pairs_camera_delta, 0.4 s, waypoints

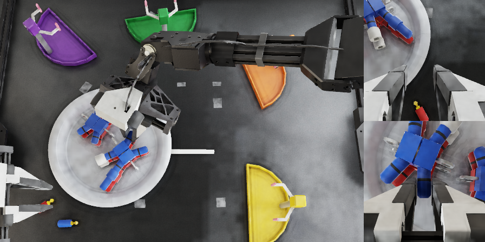R -104 29 764, -29 71 64, -88 -46 12, 14. L -231 129 643, 66 16 74, 9 95 -29, 26. Camera 802, 0 -28 -96

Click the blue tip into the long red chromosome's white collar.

R: position x=+2 y=+0 z=+15 rotation rx=-0.2 ry=+1.0 rz=+0.4 grip=-14 | L: position x=+0 y=+0 z=+0 grip=+1
